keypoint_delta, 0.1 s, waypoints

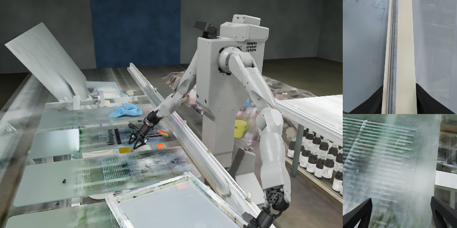R -236 808 1661, -62 71 -34, -48 0 88, 72. L 285 861 897, -60 70 -38, -49 5 87, 37. Camera 880, 0 34 94, 100 0 0

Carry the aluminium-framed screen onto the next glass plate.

R500499498503501497499502505 L504503498524500461488503526
